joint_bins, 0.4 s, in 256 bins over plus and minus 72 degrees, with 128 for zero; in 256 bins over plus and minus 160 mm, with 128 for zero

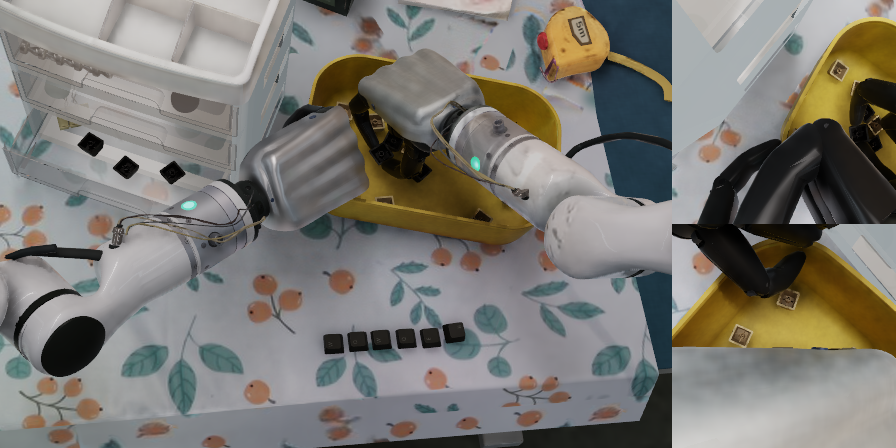R joints 48 -86 13 -78 -53 30 -33, 450 -162 29, -18 31 -93, 88 48 -1, 14, tips -9 99 109, -27 114 136, -27 80 81, -39 88 64, -56 85 55. L joints -70 -115 -8 -61 70 47 64, 426 -86 48, 38 -7 -92, 29 -94 19, 3, tips 1 100 105, 23 108 136, 24 80 83, 37 88 66, 53 88 56. Camera 2 9 866, 41 -13 -90, -7 -99 11

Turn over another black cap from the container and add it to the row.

128 140 118 100 147 152 103 13 128 128 128 128 128 128 128 128 128 128 128 128 128 128 128 128 128 128 128 128 128 128 0 128 128 128 128 129 128 128 128 128 128 128 128 128 128 128
